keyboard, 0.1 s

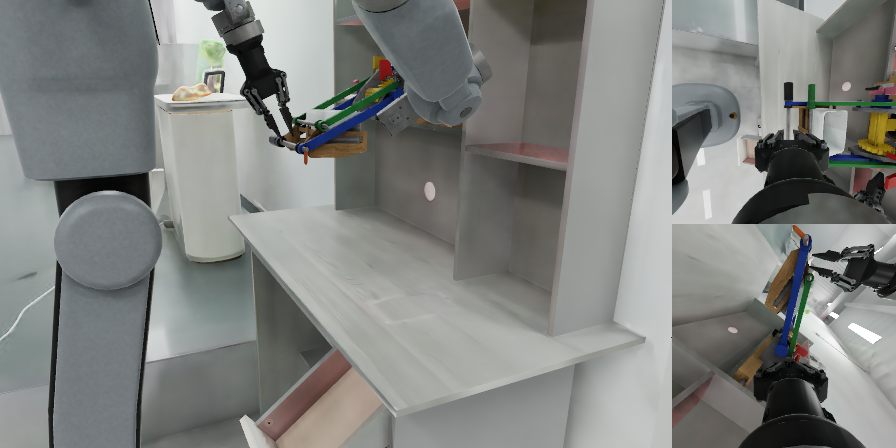R 128 21 985, -6 0 100, -60 -80 -3, 0. L -100 111 1003, 37 92 11, 85 -38 37, 22. Camera 410, 0 28 96, 100 0 0

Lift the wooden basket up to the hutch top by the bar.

L> d2 f3
